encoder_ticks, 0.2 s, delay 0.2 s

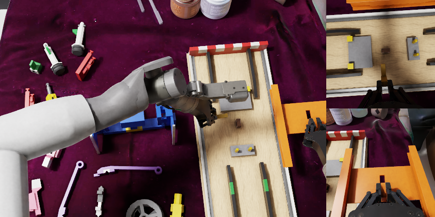R joints -26 29 14 -112 28 31 8, 444 -337 114, 86 12 -50, 14 -99 0, 9. L joints -79 13 101 -72 -60 40 -27, 458 -93 87, 7 -49 -87, -99 -15 1, 12. Camera 126 13 1113, 32 2 -95, 6 -100 0
1757,2380,2202,770,2367,2405,2143,9,1152,2199,3202,1228,1364,2499,1739,12

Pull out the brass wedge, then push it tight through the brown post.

1763,2333,2127,728,2330,2417,2073,0,1106,2268,3166,1170,1382,2531,1682,0
